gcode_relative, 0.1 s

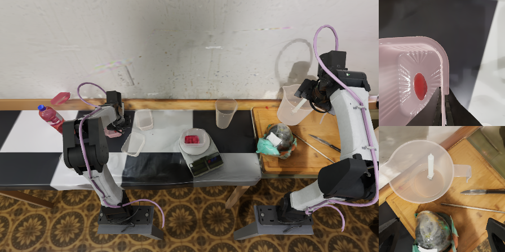R 355 -412 293, 42 -37 -83, -65 -76 1, 89. L 401 393 53, 32 21 -92, 21 -97 -14, 2. Camera -120 44 883, 53 2 -85, 0 -100 -2

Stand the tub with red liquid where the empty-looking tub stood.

T1 G91 G1 X0.0 Y0.0 Z0.0 A0.0 B0.0 C0.0 S89.6
T2 G91 G1 X0.0 Y0.0 Z0.0 A0.0 B0.0 C0.0 S0.0
